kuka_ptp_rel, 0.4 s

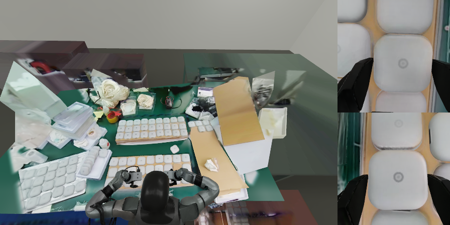R joints -55 -60 55 -35 34 42 39, 183 -28 30, -6 61 -79, 100 9 -1, 64. L joints 11 85 8 -38 -23 31 -59, 162 180 32, 4 -43 -90, -99 -10 0, 64. Camera -48 -43 1029, 65 3 -76, 5 -100 1

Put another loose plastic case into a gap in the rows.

R: PTP_REL {A1 0.32, A2 0.17, A3 0.48, A4 0.68, A5 -0.64, A6 -0.74, A7 0.00}
R: GRIP(53.1)
L: PTP_REL {A1 -0.25, A2 -0.17, A3 -0.94, A4 0.25, A5 0.37, A6 -0.32, A7 0.38}
L: GRIP(53.2)
